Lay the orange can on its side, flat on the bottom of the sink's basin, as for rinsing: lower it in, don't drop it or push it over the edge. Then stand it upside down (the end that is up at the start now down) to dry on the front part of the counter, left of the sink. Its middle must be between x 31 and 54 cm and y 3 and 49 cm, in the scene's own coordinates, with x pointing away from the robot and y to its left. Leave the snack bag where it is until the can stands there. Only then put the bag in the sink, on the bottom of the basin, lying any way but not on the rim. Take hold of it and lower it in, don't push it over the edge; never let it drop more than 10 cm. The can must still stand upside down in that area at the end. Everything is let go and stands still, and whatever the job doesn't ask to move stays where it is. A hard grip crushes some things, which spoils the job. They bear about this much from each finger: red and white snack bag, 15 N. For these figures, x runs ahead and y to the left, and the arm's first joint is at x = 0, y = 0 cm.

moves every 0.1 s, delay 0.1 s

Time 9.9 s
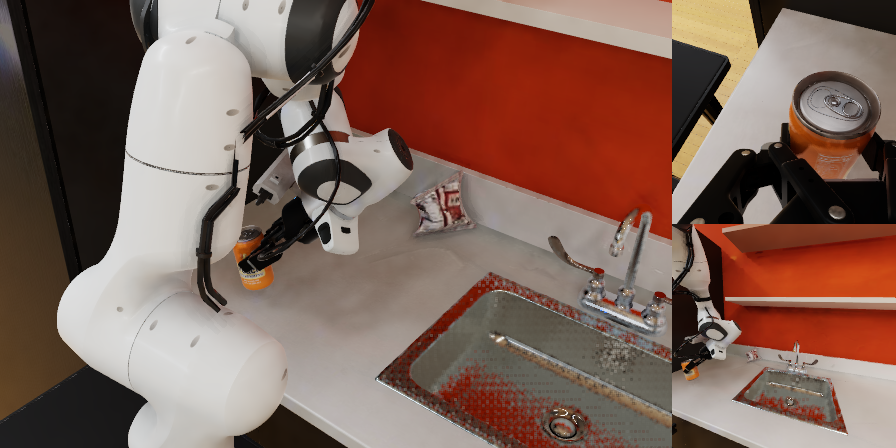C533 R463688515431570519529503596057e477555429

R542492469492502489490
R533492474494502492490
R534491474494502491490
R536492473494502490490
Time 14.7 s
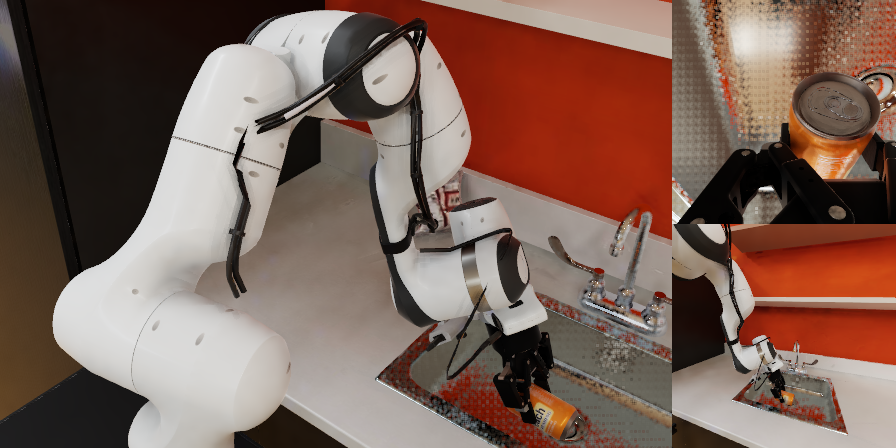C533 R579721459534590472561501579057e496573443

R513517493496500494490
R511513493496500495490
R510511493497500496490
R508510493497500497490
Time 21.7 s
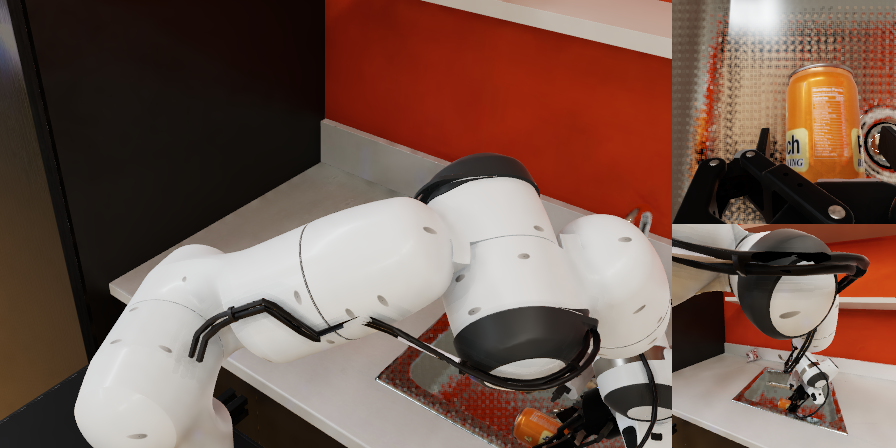C533 R582733459454581536562500578084e536599390

R499499499499500500460
R499499499500500500460
R499498499500500500460
R499498499500500500460
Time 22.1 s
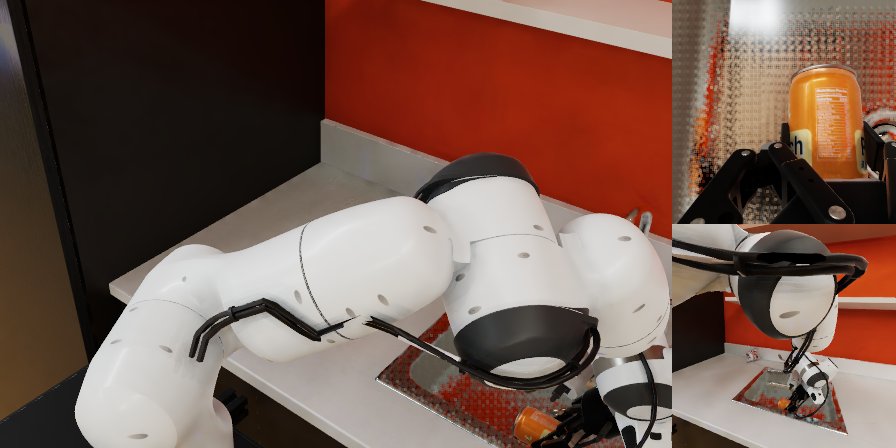C533 R582733459454581536562500579057e536599390

R499498499500500500460
R499498499500500500460
hold
hold
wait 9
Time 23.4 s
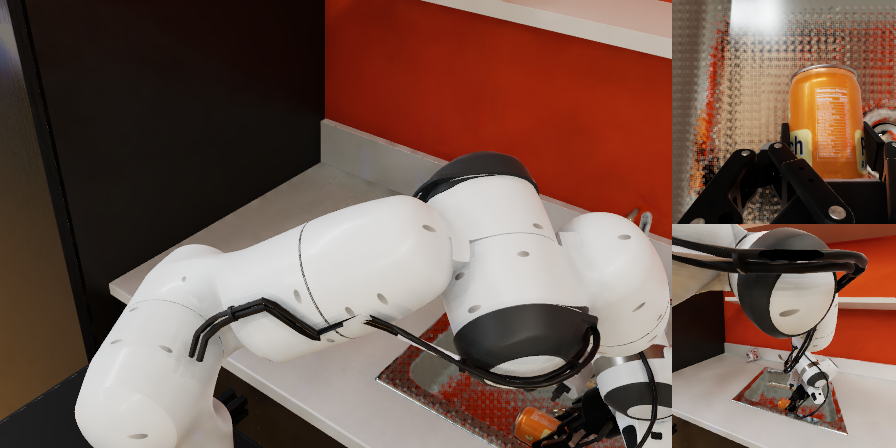C533 R582733459454582536562500579057e536599390

R500496500
R500492500
R499481501499500497490
R497472502497499495490
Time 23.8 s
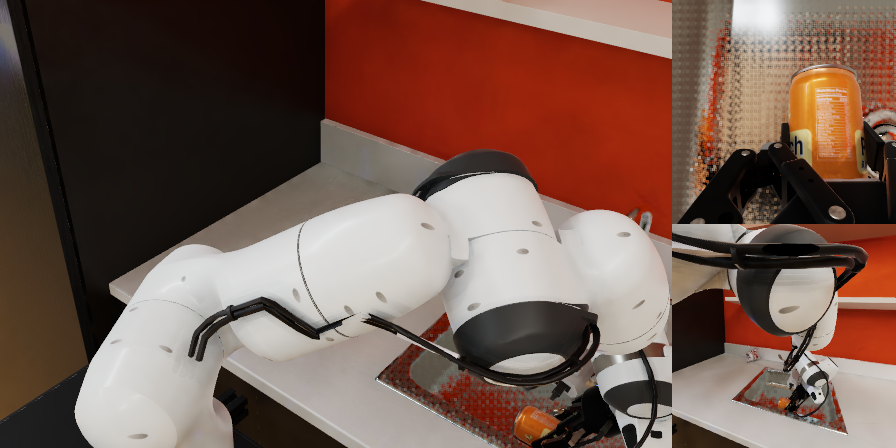C533 R582732458454582535562500579057e534596390

R493459505495499490490
R490451508492498485490
R485445509489498480490
R481443508487497477490
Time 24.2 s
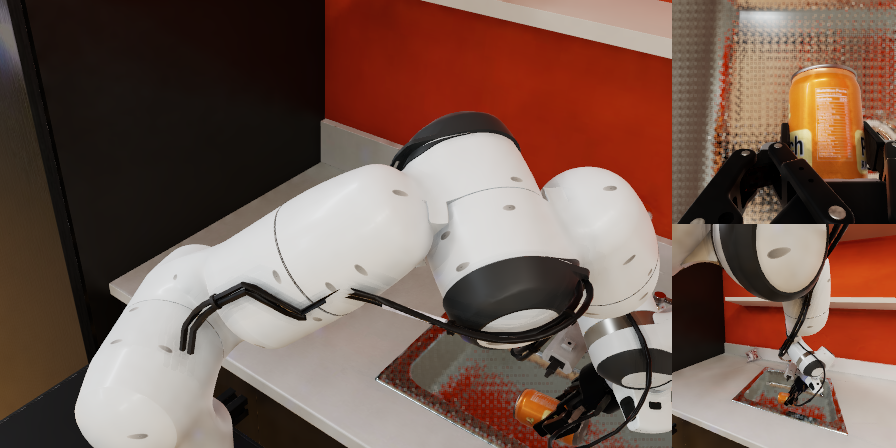C533 R581720460462587531559497580057e528584393

R477445508485497475490
R474447508484496474490
R470453510484496473490
R467459513484496473490
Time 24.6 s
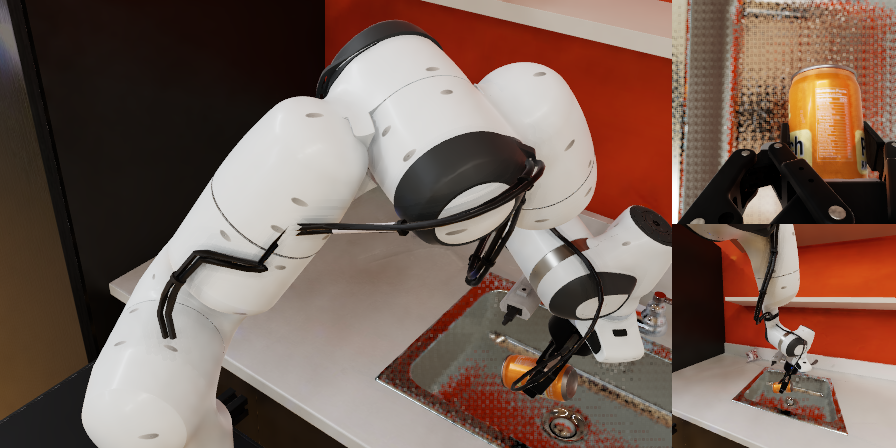C533 R574704465482597518555495583057e512566400

R465467515486496474490
R464473518488496475490
R472479516491497479490
R473481519492497480490
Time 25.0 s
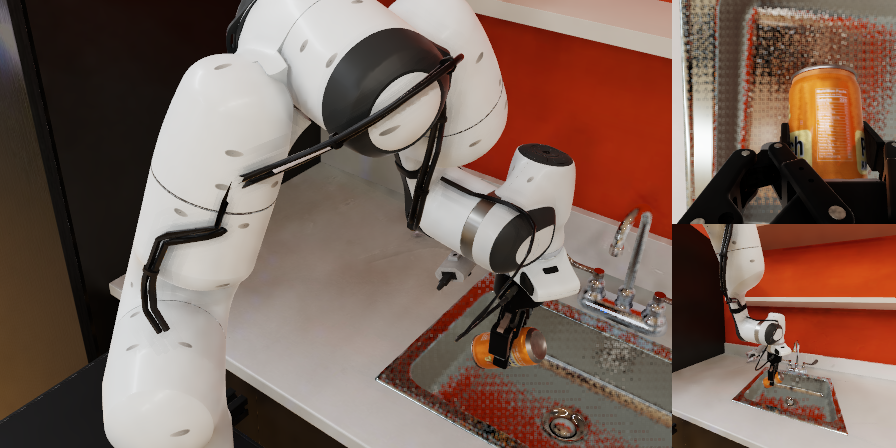C533 R562697469504600502551496586057e496555407

R473481522493496479490
R478483522495496482490
R473483526495495482490
R471481528494495481490
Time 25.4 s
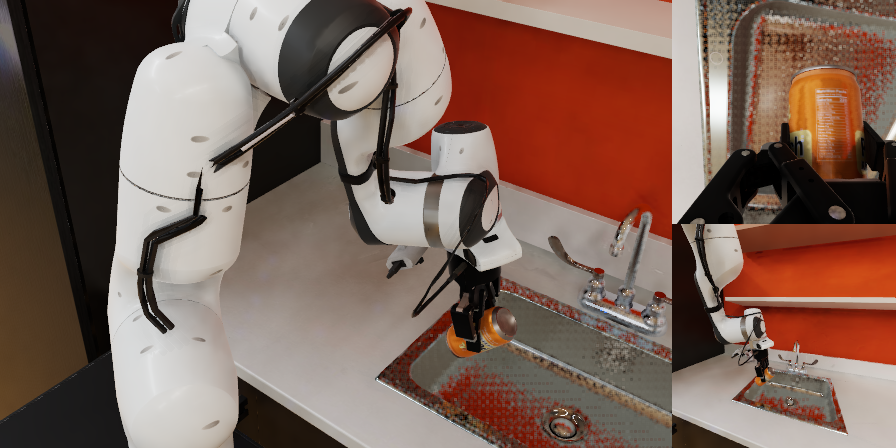C533 R553693472521598494547496588057e486551410

R475483525494496483490
R472484527493495482490
R470485529492495480490
R475488527494495483490
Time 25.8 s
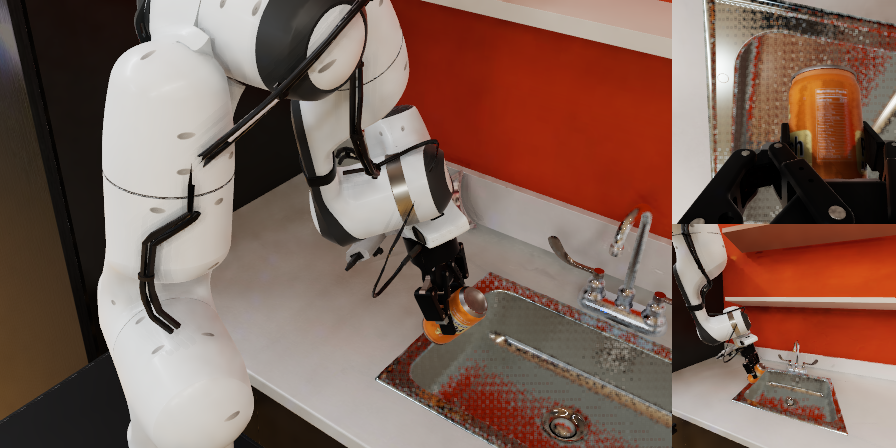C533 R544689477537592486544497590057e479550412

R470492531494495482490
R469495533493494481490
R474497532494494483490
R470501537494493483490
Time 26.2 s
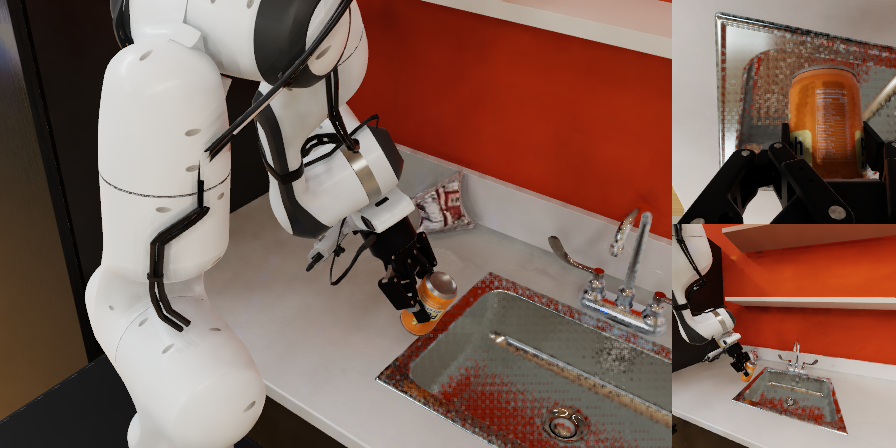C533 R534686481553582478541498591057e475550416

R469505542494493483490
R473507541495494486490
R469512545495494486490
R469515546494494486490
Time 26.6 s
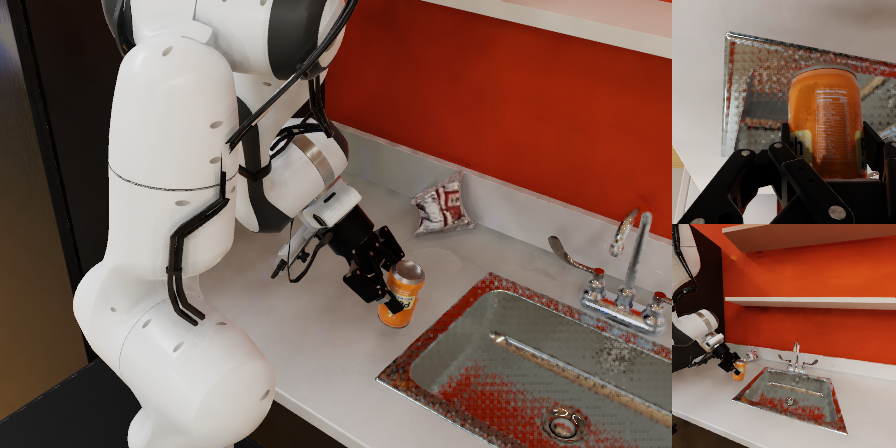C533 R525685485566571474537499593057e474552422

R474516543495494488490
R476522542497494491490
R480525539498495493490
R484525536499496494490
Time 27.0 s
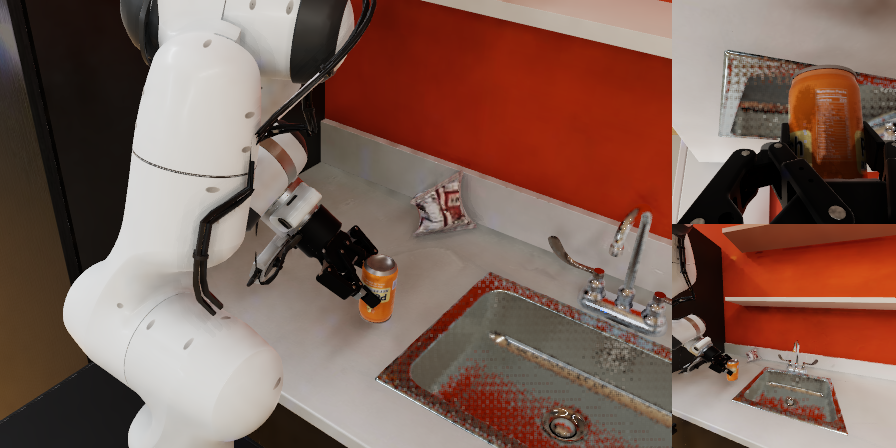C533 R518688490574561472535501594057e476556432

R487522532500496496490
R490521530501496497490
R492520527501496498490
R494519526502497499490
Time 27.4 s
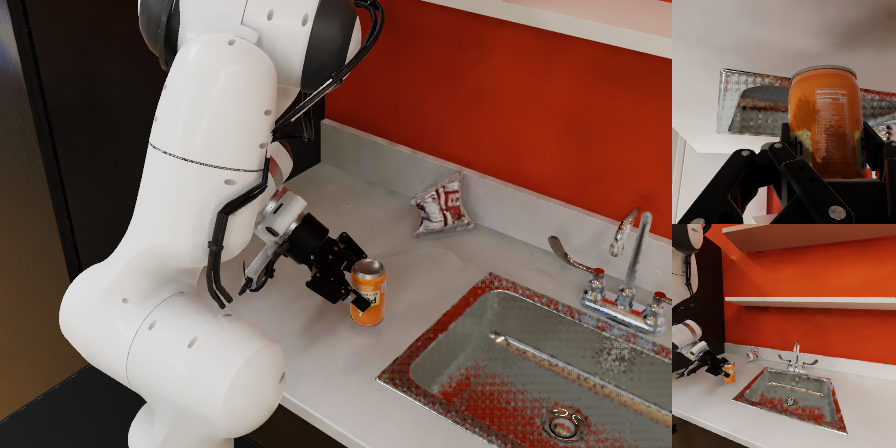C533 R515692493576558471534502594057e478561438

R494519525502497499490
R494519525502497499490
R495519524502496499490
R495519523502496499490e499515519
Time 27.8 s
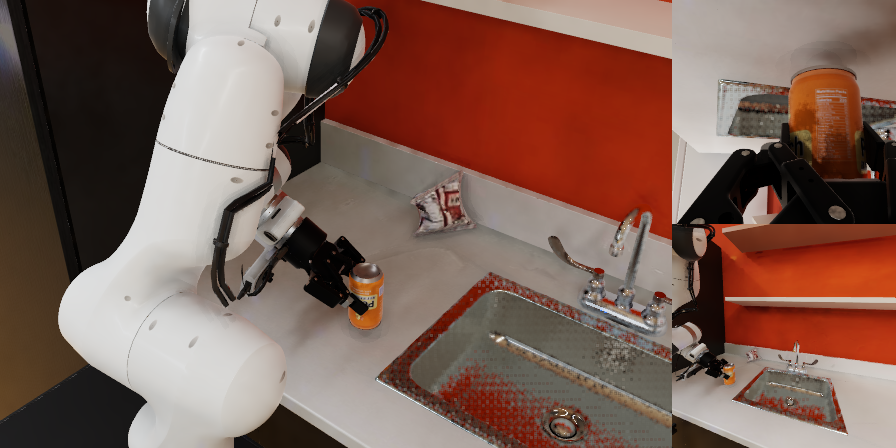C533 R515695494576557471535502594057e479563440

R495516522502496500490e498513517
R495513522502496500490
R494512522503496501490
R494512522503497501490
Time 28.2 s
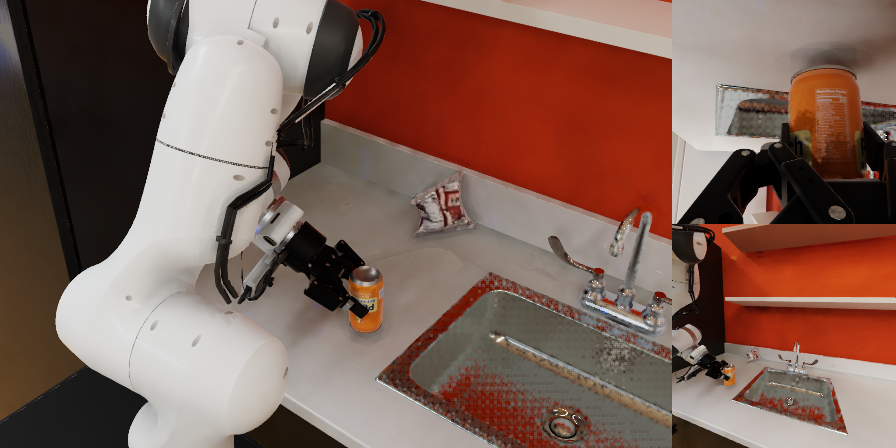C533 R515696494577556470534502594057e478564442

R494512521503497501490
R494512521503497501490
R495511518502497501490
R497509513501497501490
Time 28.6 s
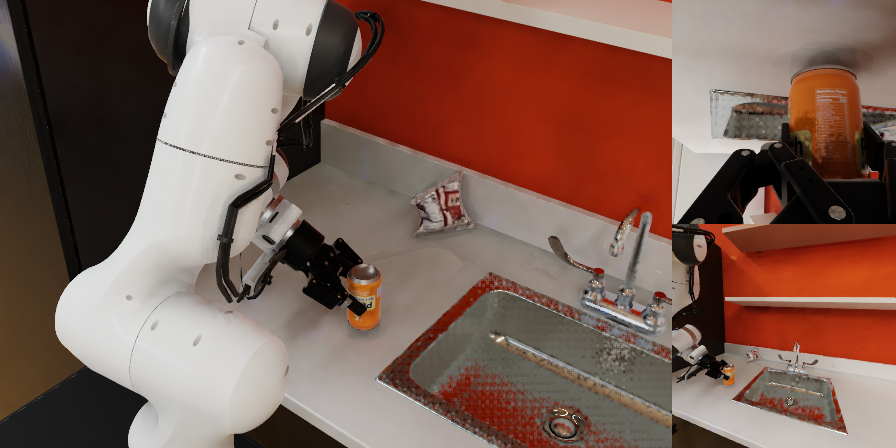C533 R514697497577557473533501594057e478565443

R499506507
R501502503
hold
hold
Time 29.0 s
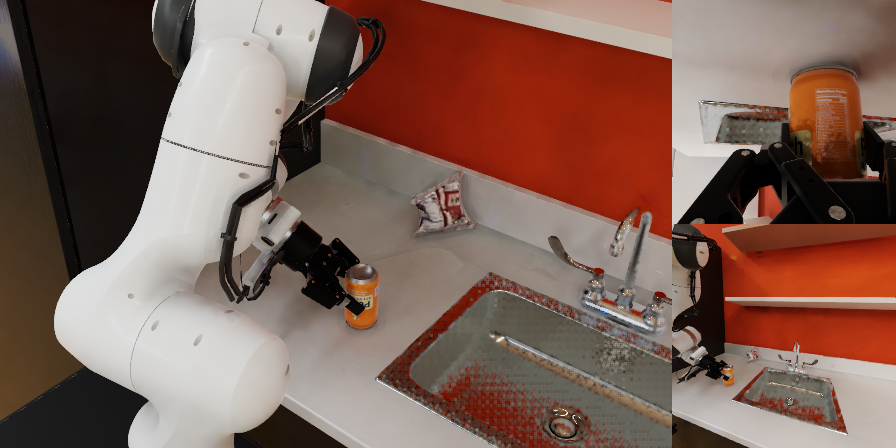C533 R514699499578557474531501595057e479567445

hold
R500499498
R500499498
R500499498
R500499498
R500499498
R500499498
R500499498
R500499498
R500499498
R500499498
R500499498
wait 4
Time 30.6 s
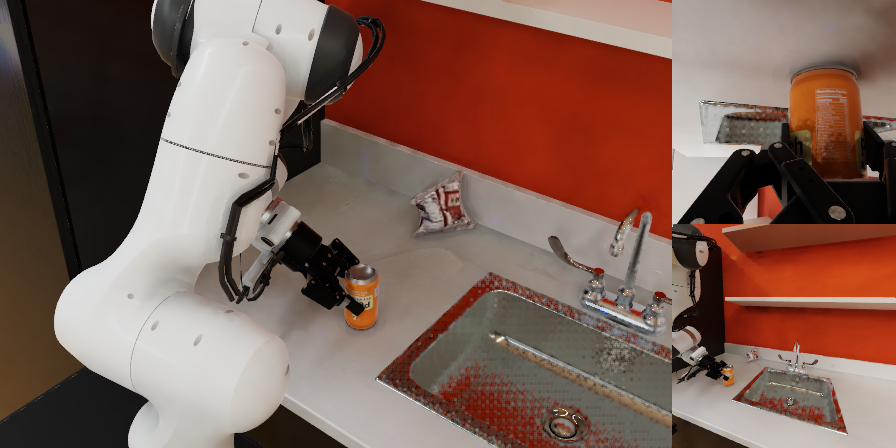C533 R513699499578558474531501595057e479566445

hold
hold
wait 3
R500499501500500500530
R499499501500500500530
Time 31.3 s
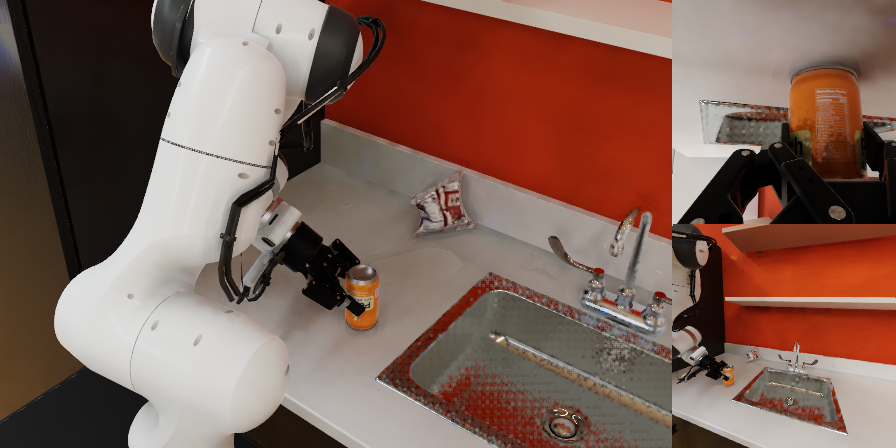C533 R514699499577558474531501595057e479566445

R499496501500500500530
R498495501500500500523
R494486501500500500515
R491478501500501500506
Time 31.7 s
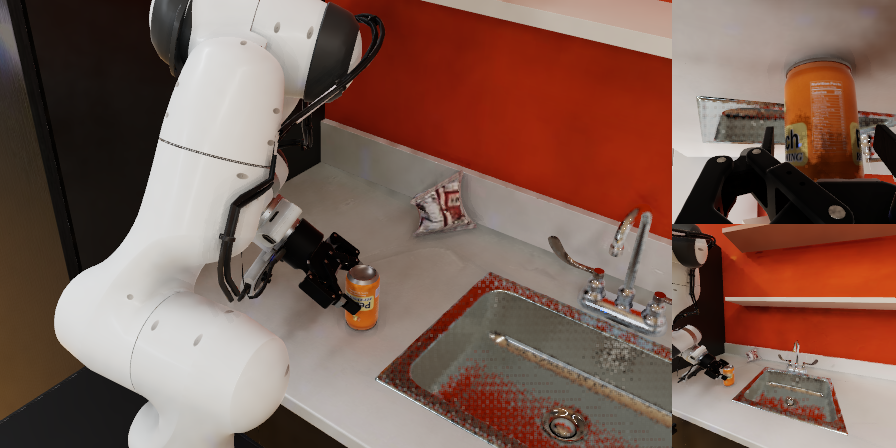C533 R514697500578558475531500595087e478565443

R487466502499500501500
R484456501
R488453506498497503500
R493453510499494504500
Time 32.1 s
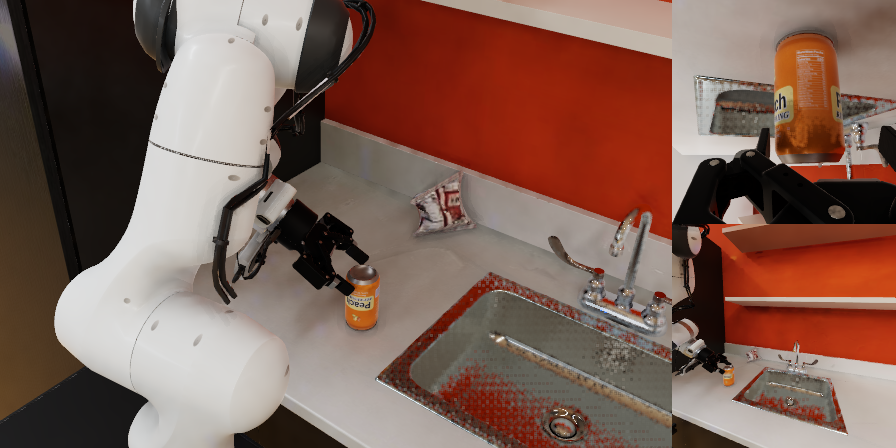C533 R511686504578558478528499596087e475560438

R503461517499489507500
R510470523499485509500
R516480528499483511500
R520485532500481512500
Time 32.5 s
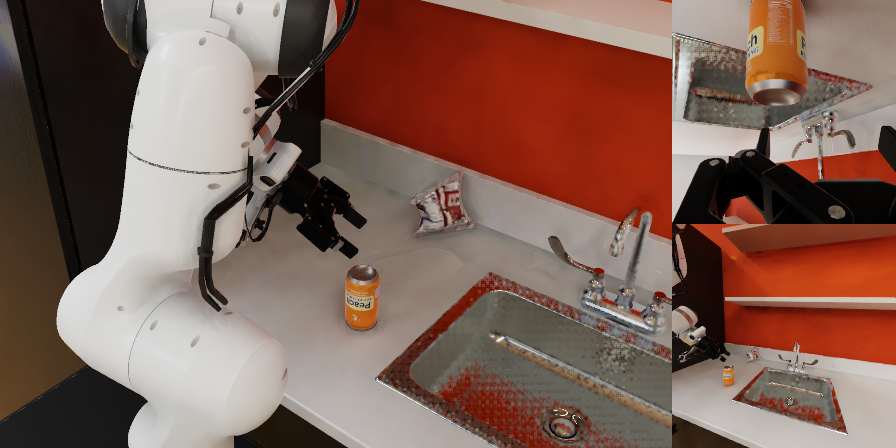C533 R513674511576564489514501599087e471554430

R515492525500485508500
R517497527500484508500
R517500532500482509500
R513503526500486507500
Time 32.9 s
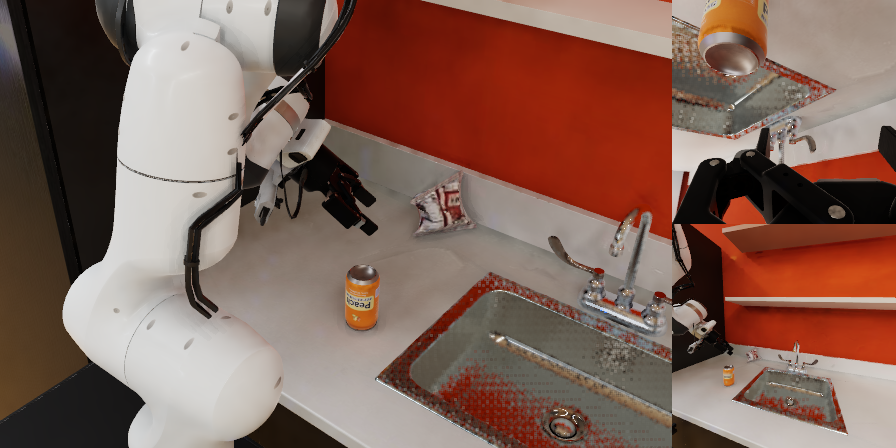C533 R518671519572570500499501600087e472552425

R517504530500485507500
R519506537500484508500
R516506533500487507500
R519509538500486508500
